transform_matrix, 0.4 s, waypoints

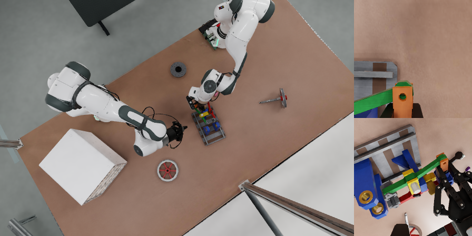R 430 -135 253, 3 79 -61, -86 33 38, 0. L 339 36 120, -3 -11 -99, -99 16 1, 19. Camera 547 -258 1466, -16 9 -98, 56 83 -1
right matrix: -0.509 -0.860 0.031 0.430 -0.517 0.334 0.788 -0.135 -0.689 0.384 -0.615 0.253; gripper: 0.000
left matrix: -0.161 -0.987 -0.028 0.339 -0.980 0.163 -0.113 0.036 0.116 0.009 -0.993 0.120; gripper: 0.019

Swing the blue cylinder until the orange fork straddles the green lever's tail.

right matrix: -0.509 -0.860 0.031 0.429 -0.517 0.334 0.788 -0.135 -0.689 0.385 -0.615 0.253
left matrix: -0.163 -0.986 -0.031 0.336 -0.980 0.166 -0.109 0.033 0.113 0.013 -0.994 0.120; gripper: 0.000
